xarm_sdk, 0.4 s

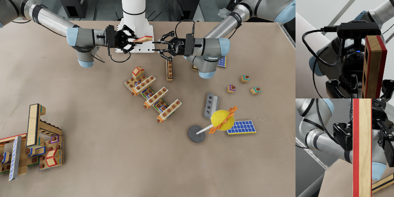R 235 26 196, -14 97 -22, 73 -5 -68, 17. L 294 96 216, -21 -96 -16, -74 5 67, 29. Camera 800 5 697, -43 7 -90, 6 100 5
right.set_servo_cartesian([235.3, 26.3, 196.0, -108.1, -44.6, 21.1])
right.set_gripper_position(161)
left.set_servo_cartesian([293.7, 96.4, 215.6, 103.5, -46.1, -22.3])
left.set_gripper_position(280)

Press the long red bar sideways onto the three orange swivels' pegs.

right.set_servo_cartesian([235.4, 26.4, 196.1, -108.0, -44.6, 21.1])
right.set_gripper_position(0)
left.set_servo_cartesian([276.9, 53.9, 238.6, 103.5, -46.1, -22.4])
left.set_gripper_position(279)
